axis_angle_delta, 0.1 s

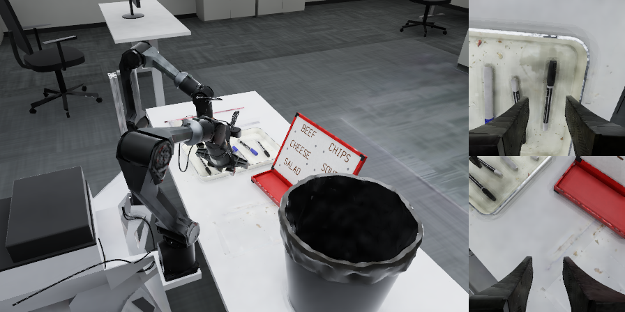R 204 -110 165, 33 33 -88, 70 -72 -1, 34. L 220 125 84, 2 1 -100, -99 -11 -2, 39. Camera -132 -993 840, 32 77 -55, 92 -38 -1

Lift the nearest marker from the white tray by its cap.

right position: 0.3 0.4 0.1; rotation: 0.10 -0.76 0.64 0.7; gripper: 3.3
left position: -0.2 -1.6 -1.7; rotation: 0.11 0.32 -0.94 5.0; gripper: 3.7
